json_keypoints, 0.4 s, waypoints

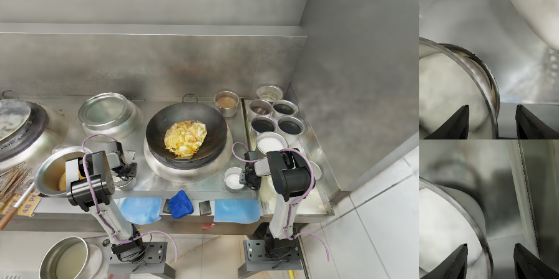R 327 -220 18, 27 1 -96, -26 -96 -8, 38. L 363 383 73, 34 8 -94, 0 -100 -9, 39. Camera -128 -9 917, 64 -2 -77, -2 -100 1
{"right": {"points": [295.1, -221.7, 133.3, 334.7, -192.5, 20.0, 319.4, -248.3, 15.2]}, "left": {"points": [321.4, 373.5, 185.6, 362.5, 354.0, 70.7, 362.6, 412.4, 75.8]}}

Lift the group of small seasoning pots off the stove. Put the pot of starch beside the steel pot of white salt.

{"right": {"points": [295.4, -221.5, 133.3, 334.4, -194.1, 20.0, 320.6, -245.4, 15.4]}, "left": {"points": [321.4, 373.5, 185.6, 362.5, 356.7, 71.0, 362.6, 409.7, 75.5]}}
